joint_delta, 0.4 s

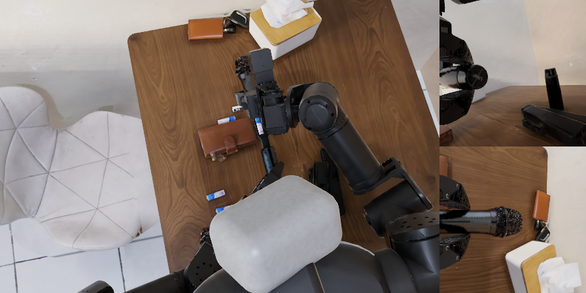R joints -24 -16 19 -101 -78 65 -67, 533 -142 142, 57 -2 -82, -4 -100 0, 36. L joints -21 30 -88 -99 -69 31 13, 327 -144 132, 61 -79 -9, 6 16 -98, 35. Camera 18 96 1408, 30 -9 -95, -29 -96 0

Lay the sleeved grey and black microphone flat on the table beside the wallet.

R500500500500500500500464 L487495508511513488499465
